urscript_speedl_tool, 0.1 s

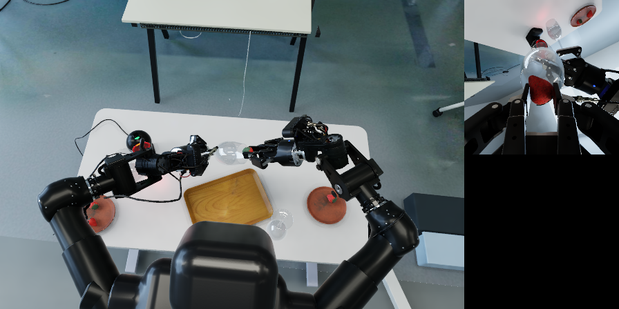R 70 916 476, -77 56 30, -55 -35 -76, 31. L -53 1012 525, 54 67 51, 9 55 -83, 10. Camera 1293, 2 89 45, 100 -2 0

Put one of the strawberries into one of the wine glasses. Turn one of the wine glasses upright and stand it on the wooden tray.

speedl(in_tool([0.002, -0.001, 0.022, 0.00, 0.00, 0.00]), a=5) # right
rq_move(196) # right
speedl(in_tool([0.000, 0.000, 0.000, 0.00, 0.00, 0.00]), a=5) # left
rq_move(255) # left
